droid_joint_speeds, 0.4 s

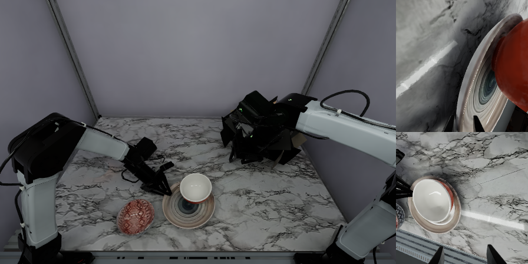R joints 44 93 87 -65 -8 40, 247 -136 204, 15 34 -93, 12 -94 -32, 42. L joints -32 115 60 -25 49 -14, 236 105 24, -29 -70 -65, -26 -60 76, 19. Camera -166 5 668, 77 -2 -64, 0 -100 2

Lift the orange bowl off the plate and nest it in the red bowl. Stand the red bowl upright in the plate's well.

[0.23, 0.63, 0.34, 0.00, -0.04, 0.31, 0.56, 0.11, -0.20, 0.08, -0.38, -0.08, 0.09, 0.80]
